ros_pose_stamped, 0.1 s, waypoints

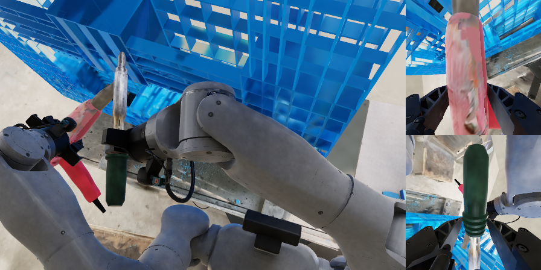R 107 311 659, -15 80 -58, -25 54 80, 42. L 143 529 528, 49 30 -82, -38 -77 -51, 53. Camera -2 12 1179, 32 26 -91, 30 -94 -16
right_pose: {position: {x: 0.1074, y: 0.3105, z: 0.6586}, orientation: {x: 0.148, y: -0.878, z: -0.456, w: 0.010}}
right_gripper: {position: 0.0422}
left_pose: {position: {x: 0.1425, y: 0.5291, z: 0.5275}, orientation: {x: -0.918, y: 0.259, z: -0.205, w: 0.220}}
left_gripper: {position: 0.0532}

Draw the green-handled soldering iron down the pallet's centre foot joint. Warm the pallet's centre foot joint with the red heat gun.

right_pose: {position: {x: 0.1112, y: 0.3118, z: 0.6586}, orientation: {x: 0.149, y: -0.877, z: -0.457, w: 0.011}}
right_gripper: {position: 0.0000}
left_pose: {position: {x: 0.1431, y: 0.5281, z: 0.5283}, orientation: {x: -0.919, y: 0.260, z: -0.201, w: 0.217}}
left_gripper: {position: 0.0123}
